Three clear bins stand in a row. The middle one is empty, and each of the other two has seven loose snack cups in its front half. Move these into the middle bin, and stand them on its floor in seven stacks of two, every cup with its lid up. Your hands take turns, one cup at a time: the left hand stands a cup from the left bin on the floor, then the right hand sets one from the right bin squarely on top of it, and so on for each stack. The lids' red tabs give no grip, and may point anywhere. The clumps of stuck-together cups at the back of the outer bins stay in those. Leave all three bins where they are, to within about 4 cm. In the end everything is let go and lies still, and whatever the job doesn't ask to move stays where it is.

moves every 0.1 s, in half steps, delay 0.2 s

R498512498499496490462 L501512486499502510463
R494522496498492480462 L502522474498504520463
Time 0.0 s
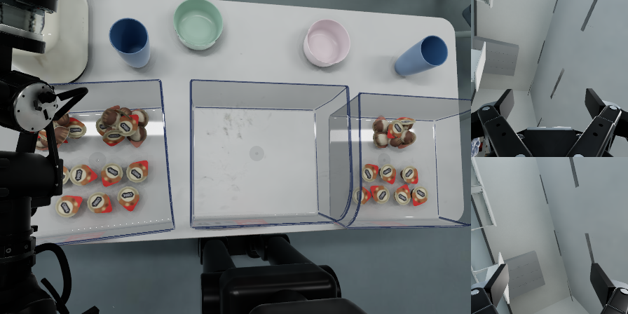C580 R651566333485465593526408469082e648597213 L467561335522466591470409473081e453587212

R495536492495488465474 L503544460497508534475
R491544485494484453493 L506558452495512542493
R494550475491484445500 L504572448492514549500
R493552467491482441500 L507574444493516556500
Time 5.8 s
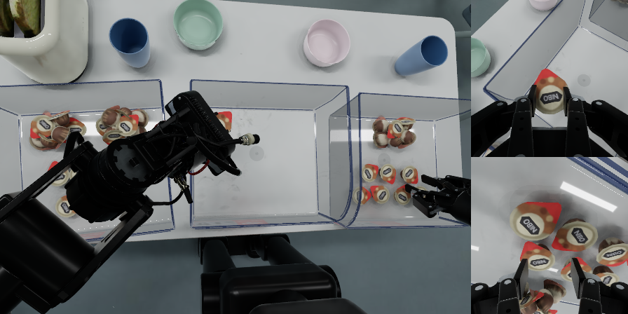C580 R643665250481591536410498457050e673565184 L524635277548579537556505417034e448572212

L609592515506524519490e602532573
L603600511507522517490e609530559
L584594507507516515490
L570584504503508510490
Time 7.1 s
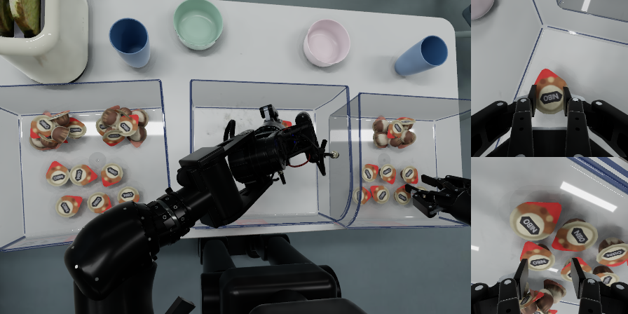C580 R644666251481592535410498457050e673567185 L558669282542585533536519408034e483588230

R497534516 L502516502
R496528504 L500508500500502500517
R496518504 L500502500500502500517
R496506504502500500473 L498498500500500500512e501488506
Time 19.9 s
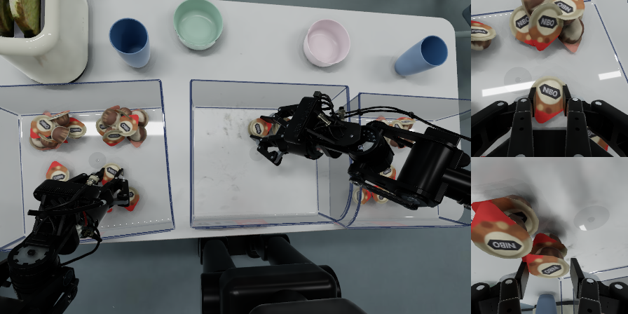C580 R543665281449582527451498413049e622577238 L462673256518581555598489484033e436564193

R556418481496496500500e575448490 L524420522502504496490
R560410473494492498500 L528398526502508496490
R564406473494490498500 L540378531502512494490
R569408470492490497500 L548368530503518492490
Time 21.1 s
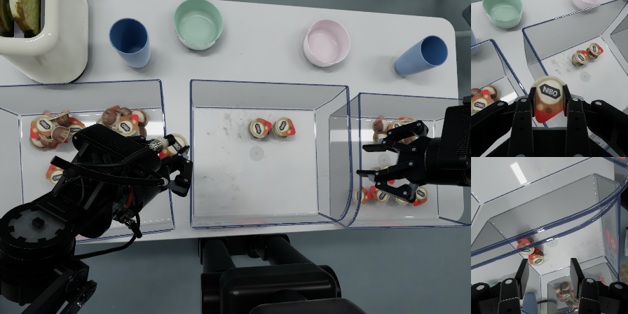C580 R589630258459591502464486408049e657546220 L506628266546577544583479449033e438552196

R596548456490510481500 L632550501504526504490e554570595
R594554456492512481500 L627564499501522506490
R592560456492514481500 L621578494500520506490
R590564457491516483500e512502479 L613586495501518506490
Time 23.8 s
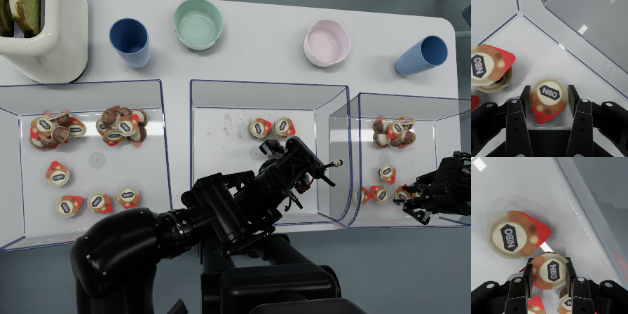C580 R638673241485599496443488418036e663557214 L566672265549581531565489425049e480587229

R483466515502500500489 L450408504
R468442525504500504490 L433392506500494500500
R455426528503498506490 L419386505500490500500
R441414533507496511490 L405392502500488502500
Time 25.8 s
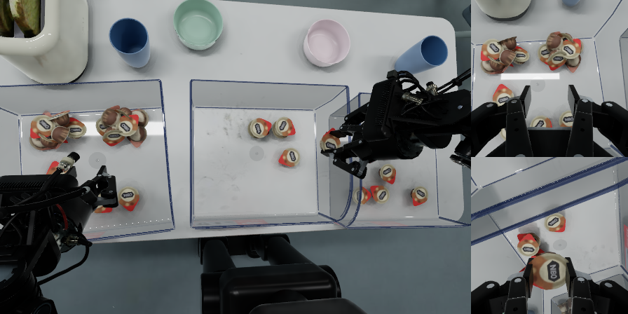C580 R568642269474597498466489407036e629550239 L453647254497586551600498508049e434548181

R497588494493498485490 L433584458496488502500
R502564494497500492490 L454560470496494502500
R505544492 L468542477
R502520498 L485520489
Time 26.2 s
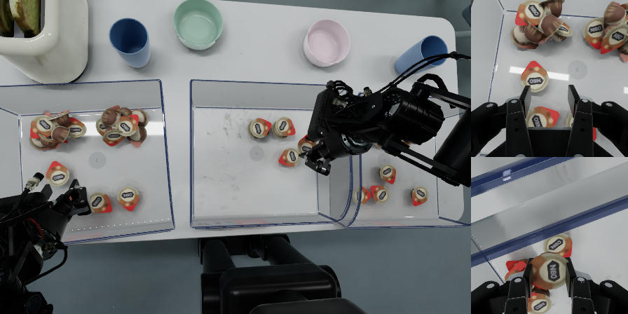C580 R567660268486599493466488407036e615558243 L438663247491586550598500519049e434553184

R502508500e490498501 L495508494
Re490494501
hold
hold
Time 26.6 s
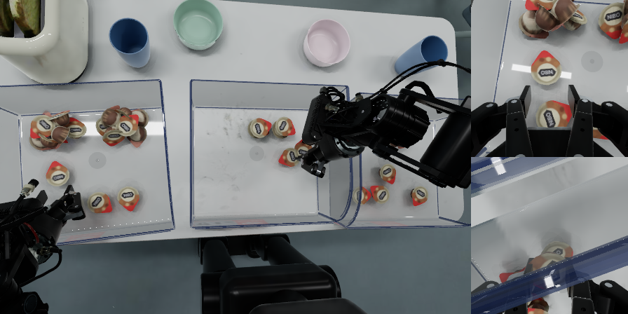C580 R567663268486599493466488407036e613561243 L436665245491586549598500519049e434555185

hold
R485504489 L494504520
R470512477 L487510539
R476522476 L486510549
R491526487 L488510545
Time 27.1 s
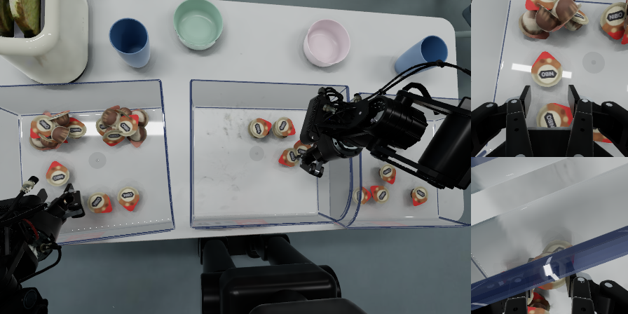C580 R564663267486599494466489407036e612561243 L435667249491587549598500519049e434556186

R498520496 L494522530
R500516498 L497532516
R502508500500500498515 L500530504
R502504498498500500515 L500522498
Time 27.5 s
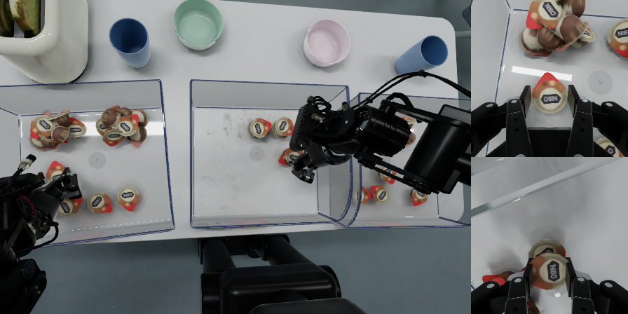C580 R563667265486599493466489407036e610564242 L433671255491586550598500519049e435561190

R500500498498500500510 L500508498500500500475
R502498498 L500500498500500500475
R502480498 L500498500500500500485
R504460498 L500498498500500500489
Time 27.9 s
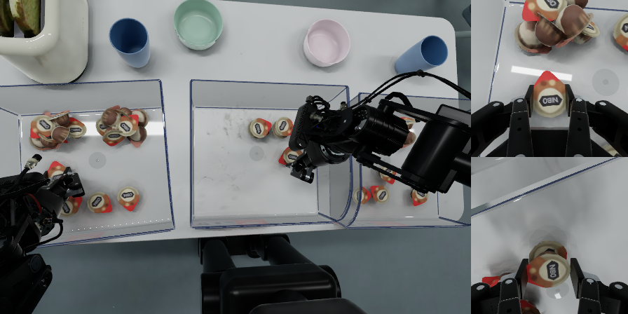C580 R563667265486599492466488407049e611563242 L433673255491586550598500519036e435563192

R504432502506500504500 L512480505500500500489
R506416500507502509500 L523460510500502500489
R514402501511504513500e561414487 L540430521500506498490
R520394500515506517500e572408476 L550412526500510498490
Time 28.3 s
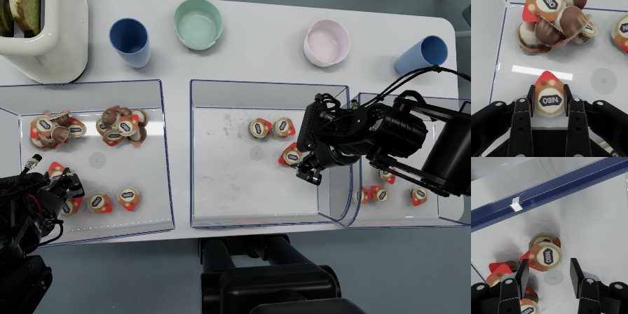C580 R563655264483598495466490406049e617555241 L435670255491587549598500518036e435560190

R540398497516510519500 L568394532502518498490
R551406490514512521500 L580388529500526498490
R569428486512518521500 L592392528500532498490
R582448483512522521500 L598400526500536498490
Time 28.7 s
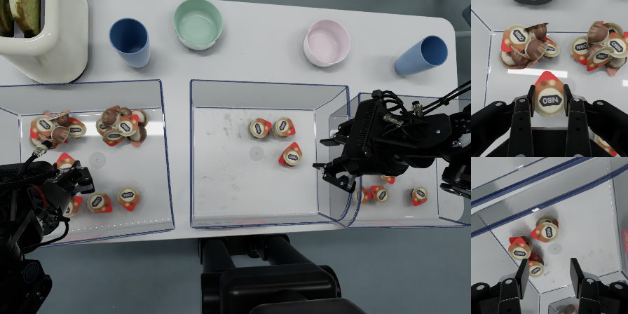C580 R570635263470595507462494408049e635541234 L448651259498588547600499506036e434552186

R596476478510530519500 L611416521500540496490
R600496476509534517500 L619426520502542496490
R603520472505538514500 L629444517502544496490
R600532474503544512500 L633454515502546496490
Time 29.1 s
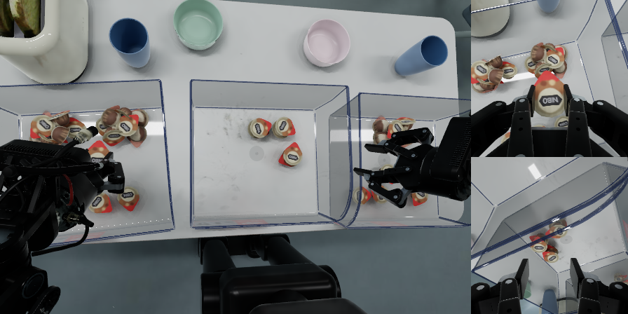C580 R588628260460589522445496416049e656538217 L470635262512589545598497478036e435548187

R597548474500548506500 L638470511500546498490
R590556475500548504500 L640480510502546498490
R583566473500546502500 L642496508502544496490
R579576470498546498500 L640508506504542498490
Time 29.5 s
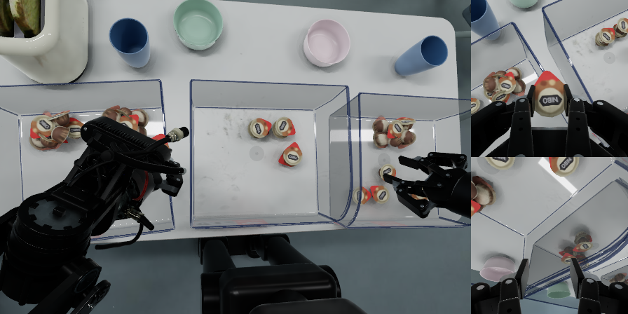C580 R608636257464585538421495438049e667542203 L497628265527588539586496449036e438551199

R571584468496542496500 L632528503504538500490
R567592467497538494500 L630544503504536500490
R559586469496526496500e500544518 L618568500502532500490
R549578468496516498500e501544510 L611584495500530500490
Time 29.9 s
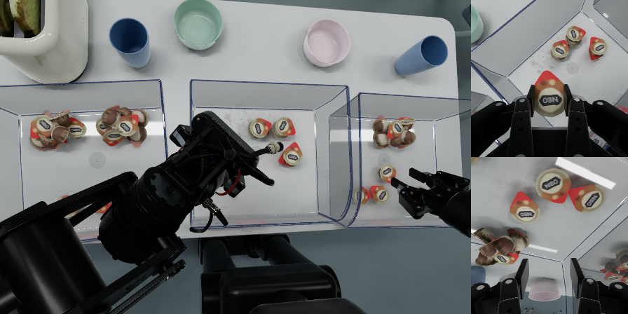C580 R624652253481585548406498466049e669548201 L524633266538587533568498427036e448558215

R536554479498510498500 L591602492500524500490
R524538482 L581612493502518500490
R511520491 L559610489498512502490
R505508492 L549598488498508500490
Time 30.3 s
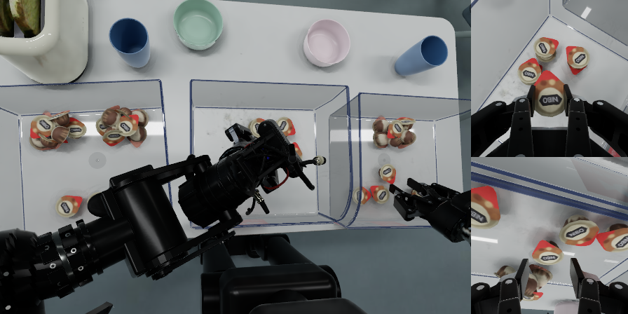C580 R631664249485586549404499473049e669554204 L544653267543586528554500416036e462570227

L531570495
L521550492
L510522499
L504508498
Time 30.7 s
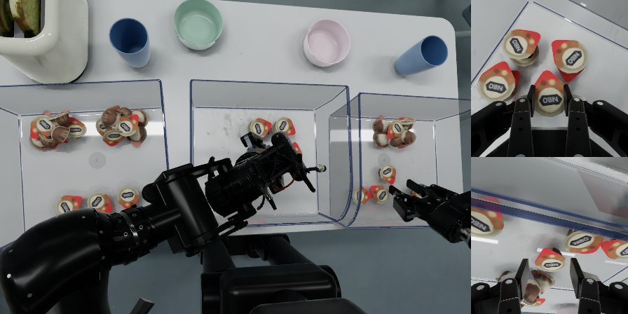C580 R632665248486586548404499473049e669555204 L551668265544586526551500414036e471579230

hold
hold
hold
hold
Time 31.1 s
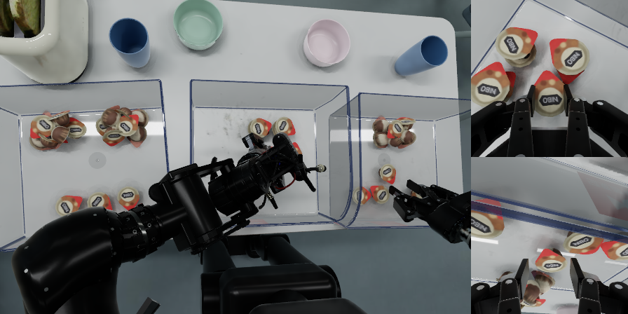C580 R632665248486586548404499473049e668556206 L552669265544586526551500414036e473581230

R487512535 L502514500
R474524570 L502528500
R475528558 L500526498
R488534525 L500516498
R498530504 L500506500500500500515
R496520504 L500502498500500502515
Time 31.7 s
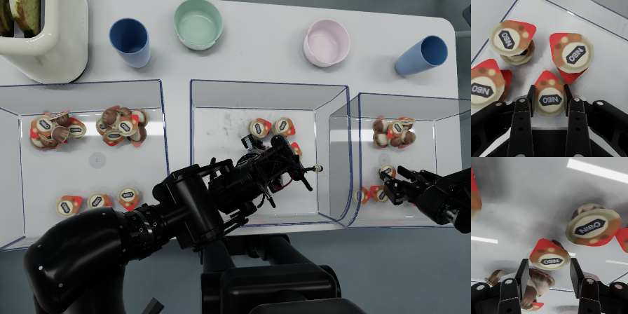C580 R629671257486586548404499473049e665560211 L552673265544586526551500414036e475583229

R496508504500500500475 L500498500500500500511
R498500502500500500475 L500496500
R500496502500500500485 L494474500
R500496502500500500490 L490454499
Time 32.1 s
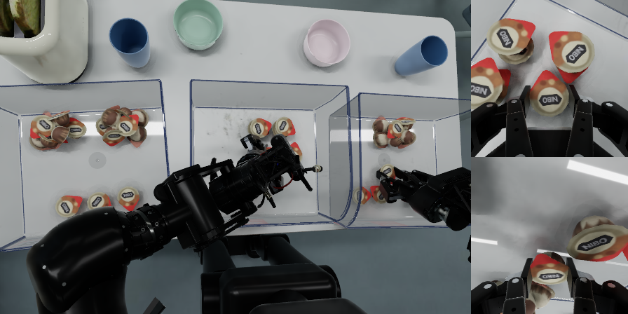C580 R629673257486587548404499473035e664562213 L552673265544586526551500414050e474582229

R492478505500498500490 L480424502
R483460509500498502490 L470402501500500502500
R475432514502494504490 L452386500498498502500
R469412515502490504490 L440380497
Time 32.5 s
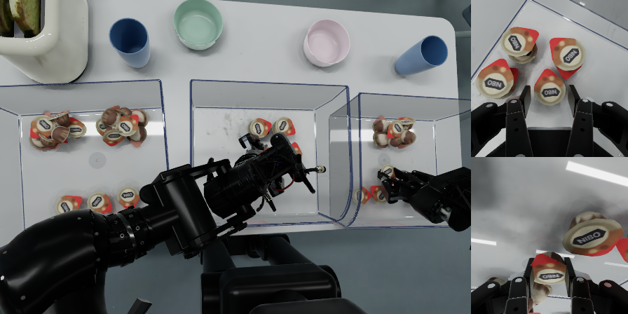C580 R627669257485587547404498472035e665559211 L548660264543587524551498414050e467575228

R456394520503484506490 L419392489498496500500
R448386522503476508490 L405404482496496502500
R436390523505470510490e511464461 L387426479496492504500
R428396526507468511490e506478474 L382440476496490504500
